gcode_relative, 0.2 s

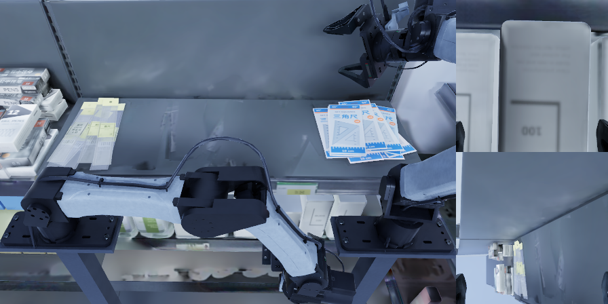R 301 -226 235, 63 66 -40, -7 -47 -88, 98. L 103 -154 -167, 89 -3 -45, 1 100 -5, 94. Camera -353 -9 581, 71 1 -70, 2 -100 0

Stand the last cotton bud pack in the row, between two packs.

T1 G91 G1 X0.0 Y0.0 Z0.0 A0.0 B0.0 C0.0 S98.2
T2 G91 G1 X-2.9 Y-4.0 Z-0.3 A-0.6 B-0.1 C-0.8 S69.1
